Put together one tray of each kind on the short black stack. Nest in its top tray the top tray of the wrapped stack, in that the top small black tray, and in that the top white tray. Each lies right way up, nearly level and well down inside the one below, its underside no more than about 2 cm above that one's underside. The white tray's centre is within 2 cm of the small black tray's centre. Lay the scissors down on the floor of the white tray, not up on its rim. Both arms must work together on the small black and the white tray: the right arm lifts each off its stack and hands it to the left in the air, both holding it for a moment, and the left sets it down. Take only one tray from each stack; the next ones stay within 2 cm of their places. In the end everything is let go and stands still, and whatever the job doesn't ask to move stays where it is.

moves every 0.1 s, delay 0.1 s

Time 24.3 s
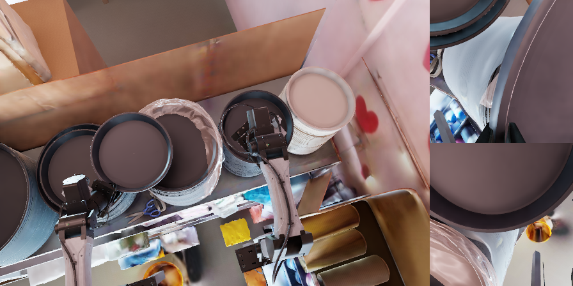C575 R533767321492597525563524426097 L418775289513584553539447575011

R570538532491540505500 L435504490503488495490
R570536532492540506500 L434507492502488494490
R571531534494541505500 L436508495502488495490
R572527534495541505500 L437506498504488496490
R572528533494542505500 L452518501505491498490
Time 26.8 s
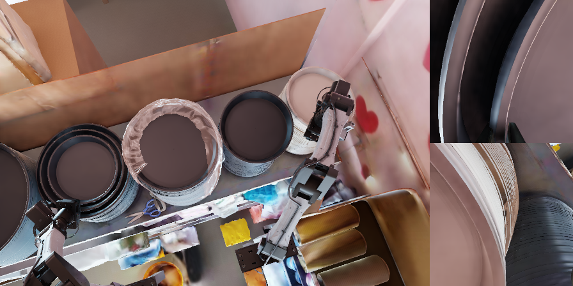C575 R591805348497600506458504409097 L375825282502584555507445584011

R500497500
R500497501
R500497501
R500497501
R500497501
R500497501
R500497501
R501497502502500499460 L500499499500500500517
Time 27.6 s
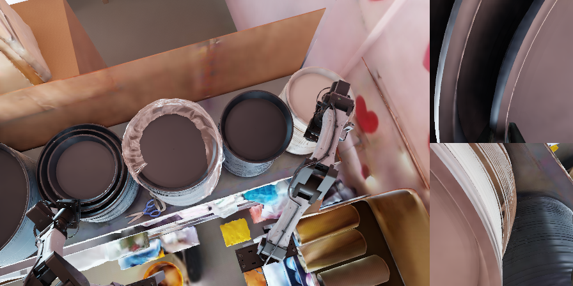C575 R591805347497600505458503409097 L375825283502583556506444583011

R501497503502501498460 L500499499500500500517
R501496503502501498460 L499490496500500500515
R502494504503501498460 L499481491
R503493503503501498460 L499469486
R502493503503501498470 L500458484
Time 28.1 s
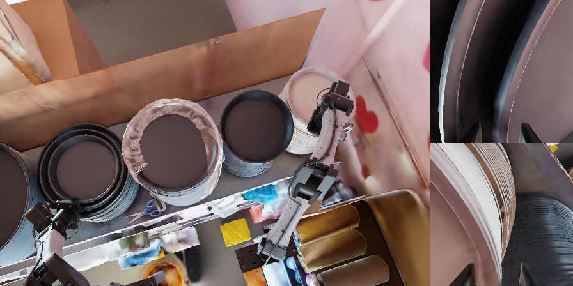C575 R591806347497600505457503410023 L375822282502583556505444583027

R501494500502500499484 L501463486
R501495500501500499485 L501471489
R501497500500500499485 L502485492497502499500
L503493494497502499500
L502495497
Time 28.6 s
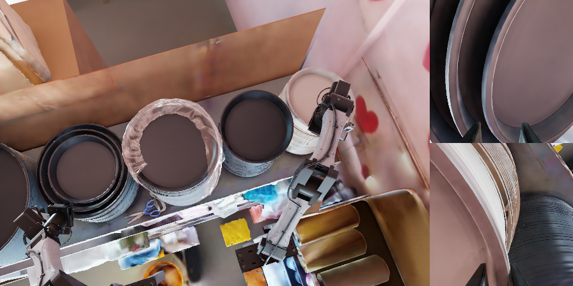C575 R592804348498600507457505410015 L375812278502582557504443582027

R502498500 L500494499
R502499500 L499493500
L498493500
L498493501
L498494501
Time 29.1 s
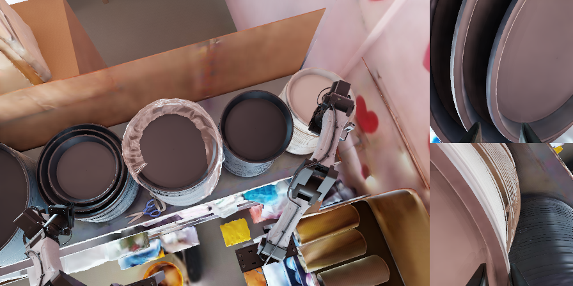C575 R592804348499600507457506410015 L375812277503583555505445583027

L499497500
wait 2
R499502500
R499502500
R499502500500500501514
R500501500500500501512
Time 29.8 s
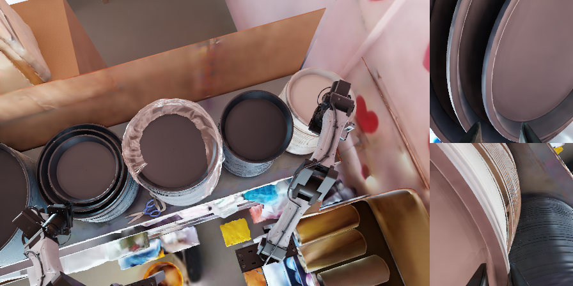C575 R592803348499600507457506410015 L375810277503583556506444583027

R499500500500500501511
R499498500
R499498501
hold
hold
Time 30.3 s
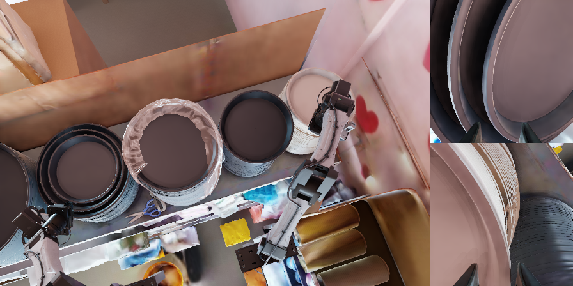C575 R592803348499600507457506410026 L375810277502583556506444583027

R499502501
R499502501
R499502501
R499501501
R499501501
R499502501
R499501501
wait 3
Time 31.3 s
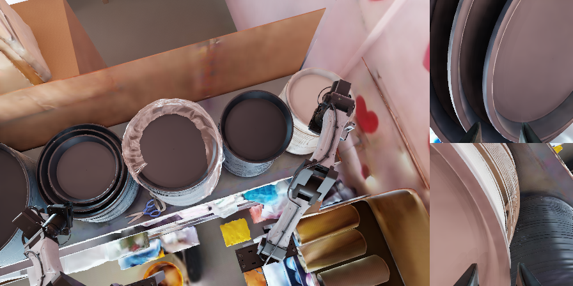C575 R592803348499600507457506410026 L375810277502583556506444583027

R500502501500500500474
R500502501500500500474
R500502501500500500490
R501502501
R501502501
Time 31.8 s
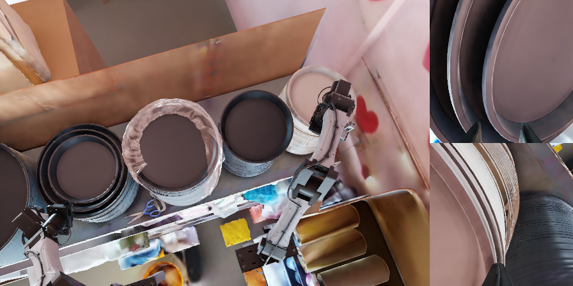C575 R591803348498600507457505410000 L375810277502583556506444583027

R501502501
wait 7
R500501500500500500540
R500501500500500500540
R500500500500500500540
R499499498499500500531
R499497497499500500524
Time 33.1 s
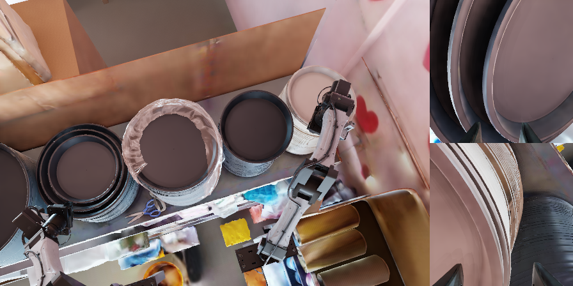C575 R592804349499600508457506410053 L375810277502583556506444583027

R499497497499500500509
R499497497
R499497497
R499497497
R500497498
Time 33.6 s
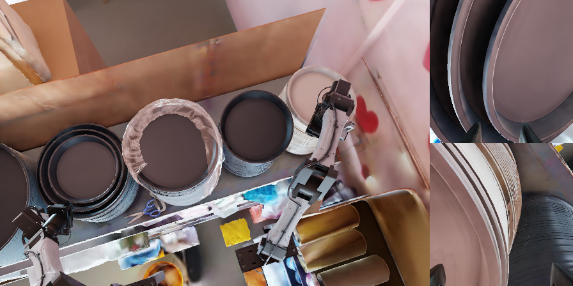C575 R592804348498600507457505410069 L375810277502583556506444583027

R500497499
R501497500
R501497500
R501497500
R500498500
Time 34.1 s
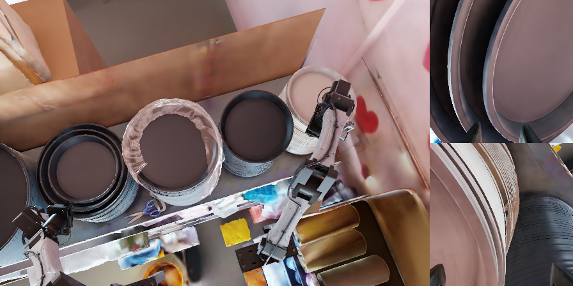C575 R592804348498600506457505410069 L375810277502583556506444583027

R500498500
R500498500
R501498500
R501498500
R501498500
R500498500
R500498500
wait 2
R501501503501501500460
R501503505501501500460
R501503505501501500460
R501503505501501500470
R501504504500501500478
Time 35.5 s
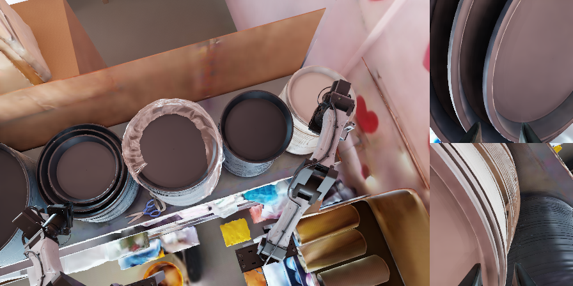C575 R592803348499600507456505410015 L375810277502583556506444583027

R501505503500501501492
R501505503500501501492
R501506503500500501492
R500506503
R500507502
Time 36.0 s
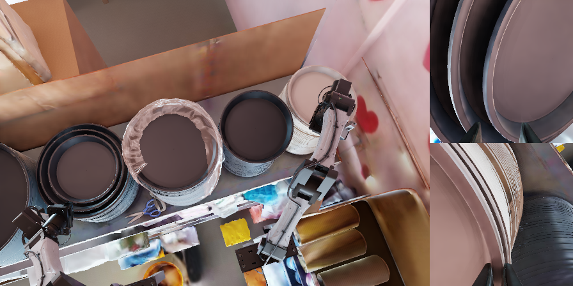C575 R592802349499600508456507410009 L375810277502583556506444583027

R499507501
R499506501
R499504501
R499504501
R499504501
R499504501
R499504501
R499503501
R500503500
R500503500
R500503500
R499503500
R500503500
R500503499
R501492499500500500492 L500500500500500500523
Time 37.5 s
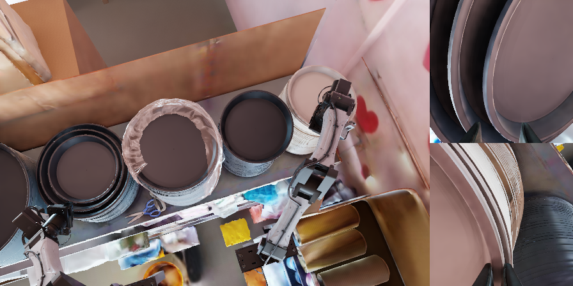C575 R592803349499600507456506410009 L375810277502583556506444583027

R502481500502500499492 L500500500500500500523
R503460502507500497492 L500500500500500500512
R504439503512500495492
R504416502518499493492
R502398499523499491492
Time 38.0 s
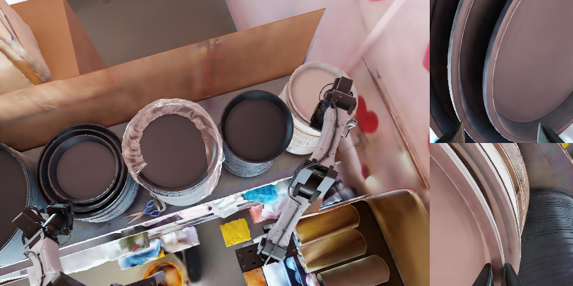C575 R592799351499599511456509411009 L375810277502583556506444583050

R488396489523494490492
R476401482522488490492
R453427473516478490492 L512490501500502500500
R437453470511470491492 L525481503501505501500
R424472470507464491492 L543466504501509502500
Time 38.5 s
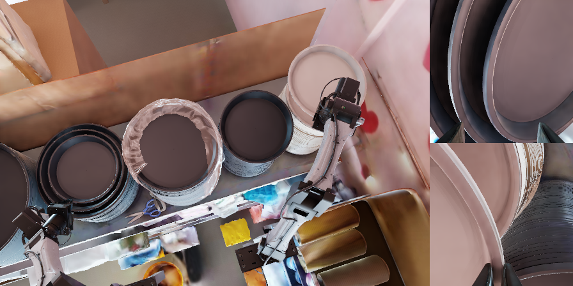C575 R585775345503596529468528410009 L376810277502583556507444583050

R423476472507462491492 L556457505501513503500
R426474471508462491492 L563454503500514502500
R427473469509463491492 L564456500498513501500
R428473467509463491492 L563456499497512501500
R428475466508463492492 L560453501498512502500
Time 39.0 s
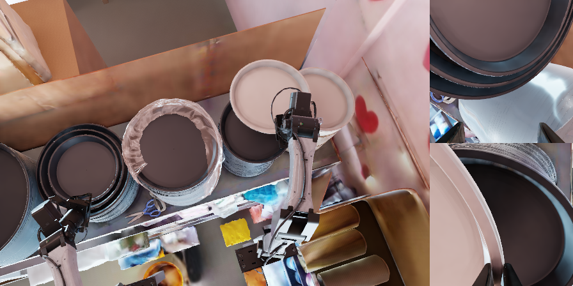C575 R552774333493596526516527405009 L399793280510581558525441577050

R430477466507464491492 L559452501498511502500
R432480465507465492492 L558452500498511503500
R433482461505465492492 L558453500498510503500
R435483460505466492492 L557453499498510503500
R439483461505467492492 L554455499498509503500
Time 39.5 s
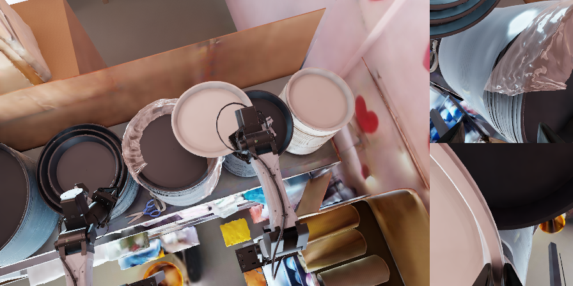C575 R519773321487597522563526426009 L425773283519580556543441568050

R442482463505469493492 L551457499498508503500
R458482473505476495492 L537470500497505503500
R471482483505483496492 L525483500496503503500
R490483492505491498492 L509495499495499503500
R501483497506497498492 L501499499496498503500
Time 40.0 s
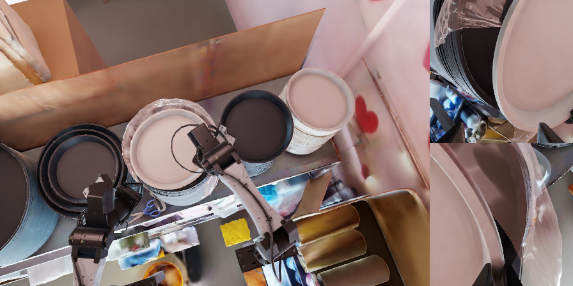C575 R495773309485598516587520455009 L444758284526580555553441561050

R506482499506499499492 L499500500498498502500
R506481500506500500492 L498499501
R505481500506500501492 L499498502
R505481500506500501492 L500498502
R505483500506500501492 L500498502
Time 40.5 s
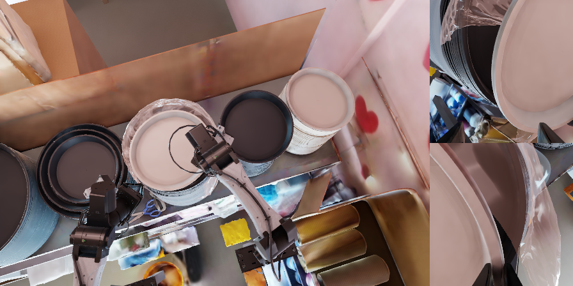C575 R496773309487598516588519456009 L444758283524581553553443563050

R504485499505500501492 L500499502
R503488498504500501492
R501493499
hold
R499503500
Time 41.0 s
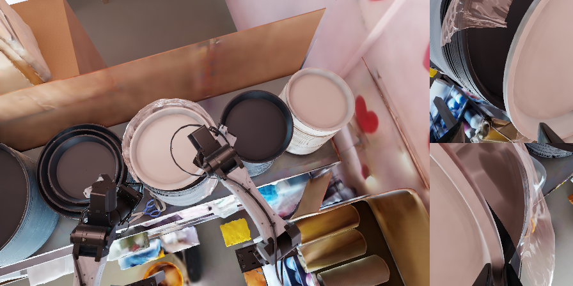C575 R497768309486597521587522457009 L444758284523582553553444563050

R498503500
R498503500
R499503500
R499503500
R499503501
R500502501
R500502501
R499502501
R499502501 L503506505
R500502501 L506512510502500501500
R500502501 L509520517
R500502501 L510527520503499501500
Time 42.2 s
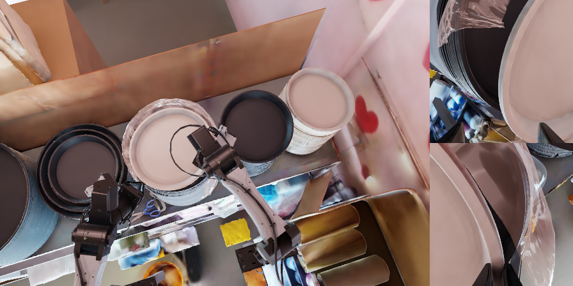C575 R497768308486597522588522457009 L446759285523581554554444562050

R499502500 L507527521503498501500
R500502500 L506523520503498501500
L503514517503499500500
L502510514503499500500
L501508508
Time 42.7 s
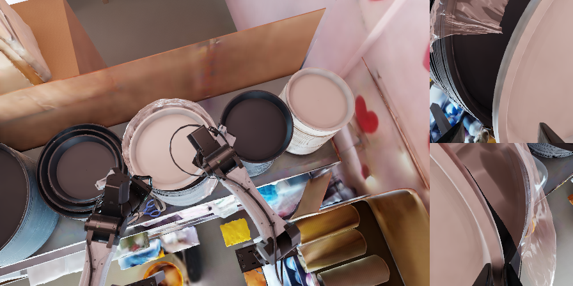C575 R497768309486597521588522457009 L448767291522581554554443562050

L500507504
L500507502
L500507501
L500507500
L500508499
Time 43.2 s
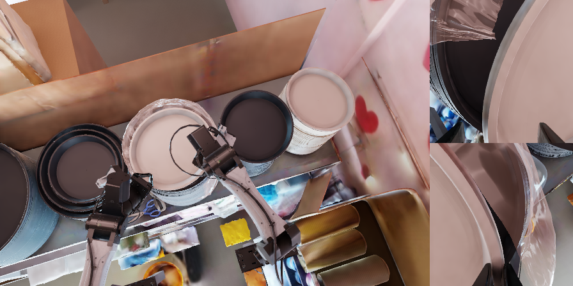C575 R497769308486597521588522457009 L448767292522580556554442561050

L500506499
L500503500
hold
hold
L500500500500500500460
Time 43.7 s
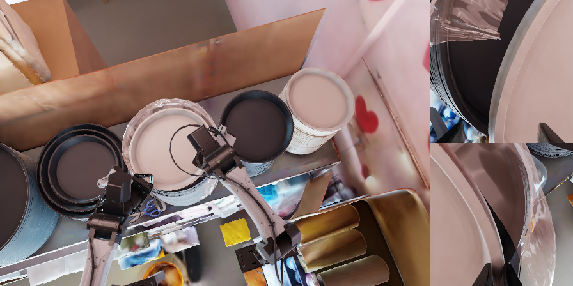C575 R497769308486597521588522457009 L448769292522580556554443562050

L500501499500500500460
L500500499500500500470
L500500499500500500490
L500500499500500500491
L500500499500500500491
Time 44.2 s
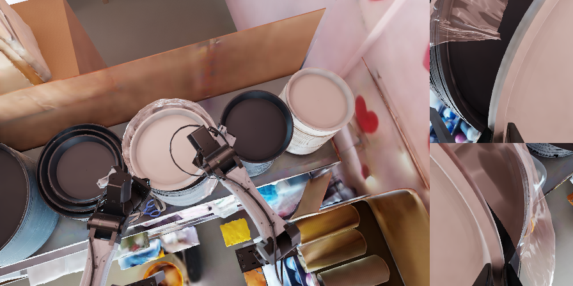C575 R497769308487597521588521457009 L449769292522580556554443562009

L500499499500500500491
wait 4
R503489498500500501540
R507478496501500501540
R522469495503499501540 L487502498500493499492
R537466494505499501540 L476503498500487498492
R554472494507499501540 L458505496500478496492
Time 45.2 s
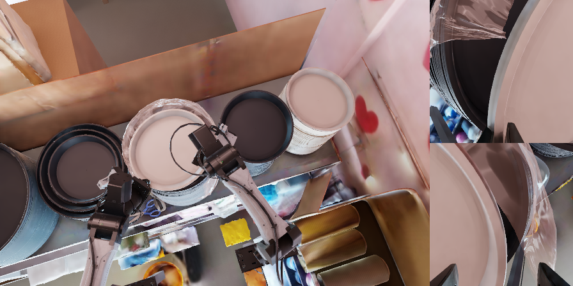C575 R498764309484596523587525457062 L448771291520581554553444564009

R560475494510498502527 L444502497502470495492
R549484493508496501509 L437502497503466495492
R534492495506495500500 L437502497504465495492
R515498499503494499500 L437502498504465495492
R505501499502495499500 L437503498503464496492
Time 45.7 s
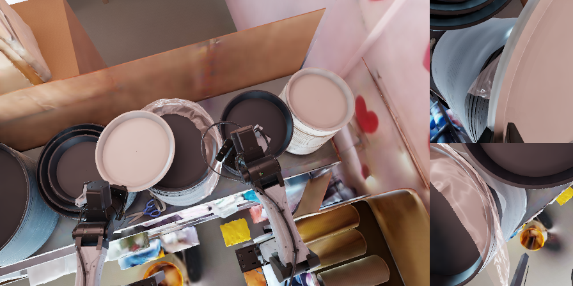C575 R518755308482593533585532457097 L427776288503583556522445581009

R501500500502496499500 L437503498503464496492
R502499500502497499500 L437504497503465496492
R502499499 L443516497503468496492
R503499499 L449528498502472497492
R503499499 L462548500501479498492
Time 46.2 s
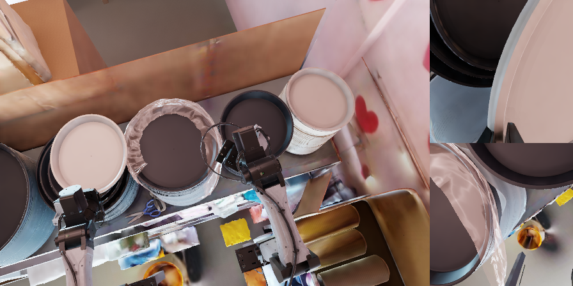C575 R518756308480593532586532461097 L404780284483583552482445581009

R502498500 L470559503502485499492
L475562506504489500492
L476558509506490501492
L478539514508492503492
L480524516509494503492
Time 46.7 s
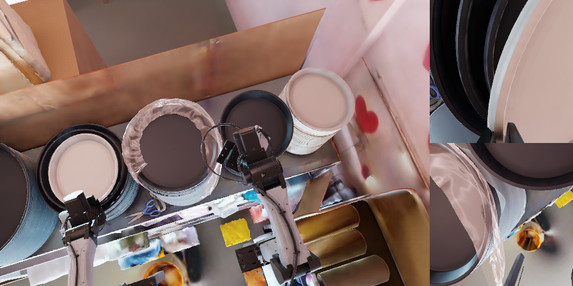C575 R518756308480592533587532462097 L396808280478588543465452581009

L483505517509496504492
L486497514507497504492
L490495509505498503492
L492497505503498502492
L493499503
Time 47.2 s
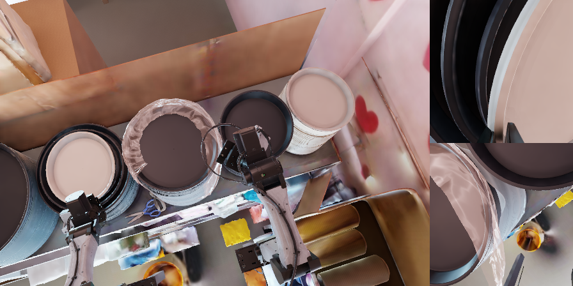C575 R518756308480592533587532462097 L393812283475584548464446576009

L494500502
L494500501
L496501500
L498501500
hold
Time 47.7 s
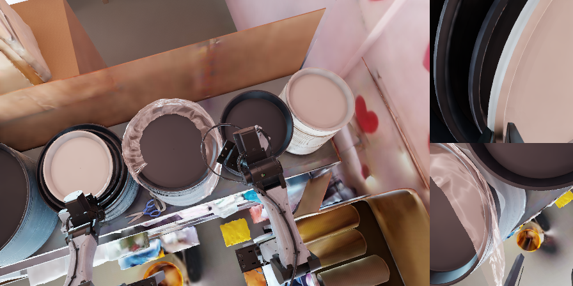C575 R518756308480592533587532462097 L392812284473583548463445575009

hold
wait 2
L500507500498502500492
L500513501496503500492
L500520501495503500492
L499522501496503500492
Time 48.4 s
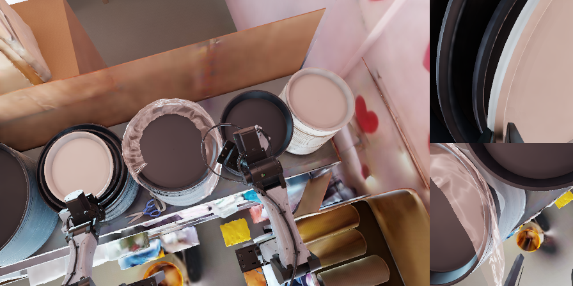C575 R518756308481592533587532462097 L392815284474585546463447576009

L499516502499503501492
L499511502
L500505502
L500503501
L501502500
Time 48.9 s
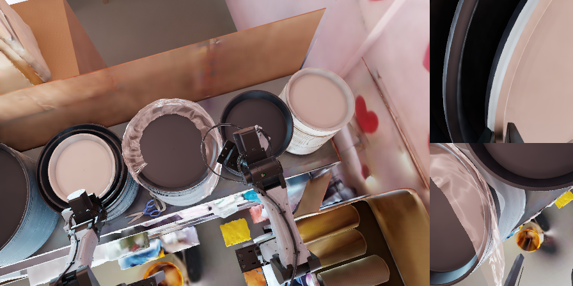C575 R518756308481592533587532462097 L391820284474585545464448578009

L501502499
L501502499
L501502499
L501502499
L502502499
L502501499
